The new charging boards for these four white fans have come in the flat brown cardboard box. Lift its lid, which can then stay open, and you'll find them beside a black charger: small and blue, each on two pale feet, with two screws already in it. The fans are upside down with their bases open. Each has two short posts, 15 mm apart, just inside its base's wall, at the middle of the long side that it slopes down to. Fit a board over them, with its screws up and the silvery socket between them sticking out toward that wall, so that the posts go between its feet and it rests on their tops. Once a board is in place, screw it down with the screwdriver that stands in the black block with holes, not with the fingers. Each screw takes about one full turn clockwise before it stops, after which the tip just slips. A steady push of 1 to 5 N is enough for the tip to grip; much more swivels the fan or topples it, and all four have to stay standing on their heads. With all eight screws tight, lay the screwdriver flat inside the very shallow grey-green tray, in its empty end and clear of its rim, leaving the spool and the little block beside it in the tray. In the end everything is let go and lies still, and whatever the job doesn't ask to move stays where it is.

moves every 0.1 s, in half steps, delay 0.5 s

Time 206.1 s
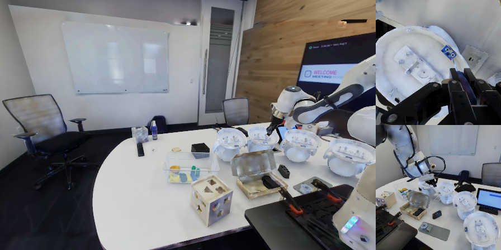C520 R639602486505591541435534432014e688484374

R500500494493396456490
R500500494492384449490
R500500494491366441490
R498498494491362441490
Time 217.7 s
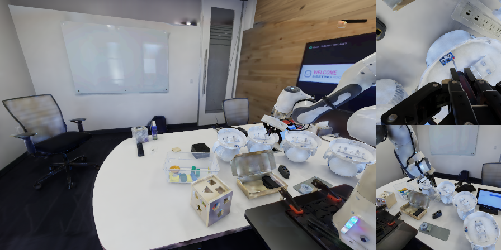C520 R639602487504591542423476559014e686483375

R499498490493402456490
R499498490495440473490
R499498490495468486490
R499498490496482493490
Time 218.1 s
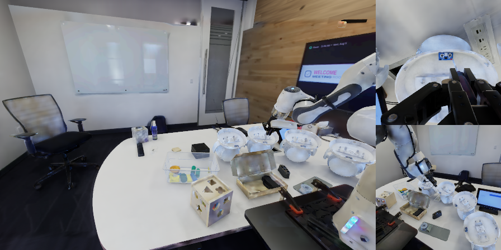C520 R639602487504591542400501508014e686483375

R499498490496490496490
R499498490497492497490
R501498492496496498490
R499498493
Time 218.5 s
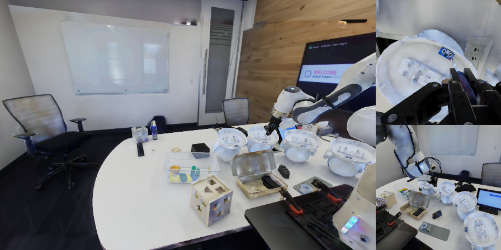C520 R639602487504591542409521465014e686483375

R500500494
R499500496
hold
hold
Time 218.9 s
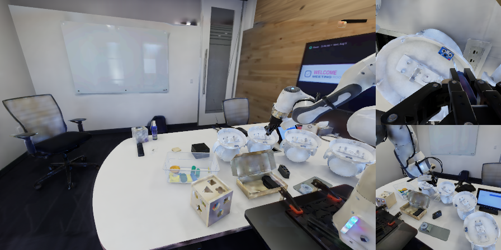C520 R639602487505591541411523460014e686484375

hold
hold
hold
hold
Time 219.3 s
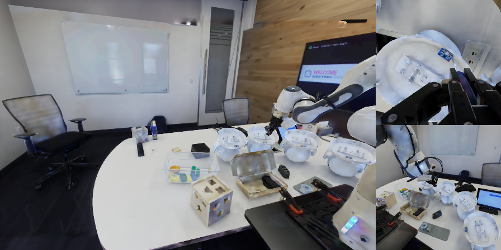C520 R639602486504591541412522459014e688485374

R502504506e497502505
R503514513500500497490e496510514
R505518517e496514520
R503518519e496514520
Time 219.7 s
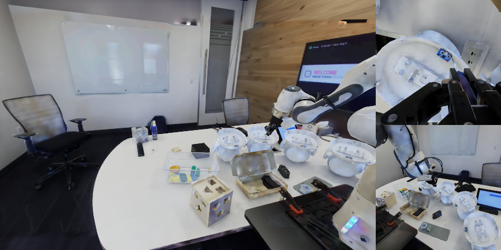C520 R639602486504592540411522459014e688485374

R502514520
R502510520
R502508517
R502508517
R501506513
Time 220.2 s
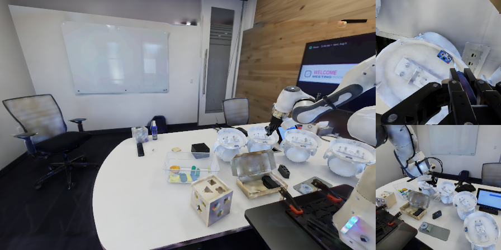C520 R639603486505592539411522460014e688485375

R499504511
R500502506
hold
hold
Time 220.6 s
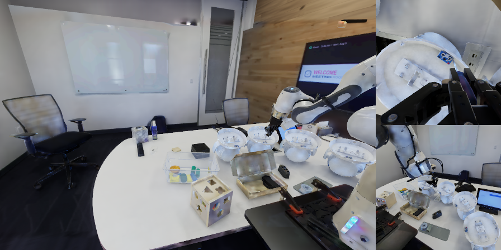C520 R639603487505592539411522460014e688486376

hold
R500502500
R500506503
R500506503
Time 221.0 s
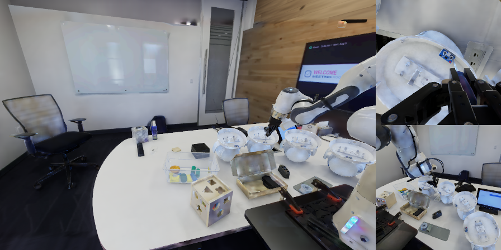C520 R639604488505592540412523459014e688487377

R499504501
hold
hold
hold
hold
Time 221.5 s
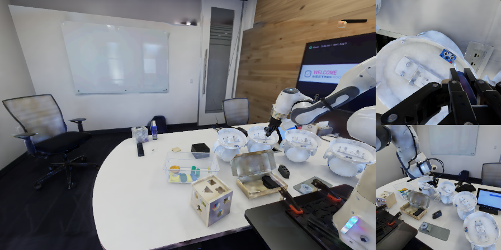C520 R640605488505592540412523459014e688487377

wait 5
R499502501503536516490
R500502500504574531490
R500502500507600544490
R501502499507614550490
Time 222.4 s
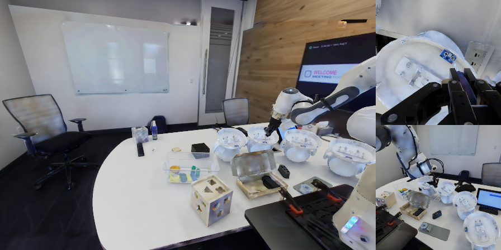C520 R640605488505591540412523459014e688487377

R504502499507618553490
R506502498507620553490
R506502498507622553490
R506502498507622553490
